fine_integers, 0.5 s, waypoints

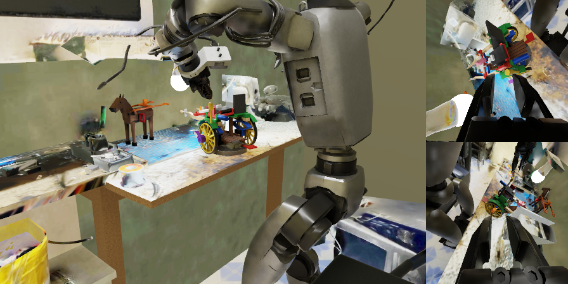R 191 -165 215, -7 87 -48, 89 27 36, 20. L 220 120 173, 14 -70 -70, -67 46 -59, 26. Camera -363 749 302, 64 -71 -29, -74 -67 0
19141,-16514,21485,-11693,-19724,-11096,2041,21976,12027,17329,10665,-25445,11363,2592

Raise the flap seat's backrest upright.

22102,-15693,22570,-11163,-21004,-10775,2095,21601,12246,16600,9740,-25558,12563,2614
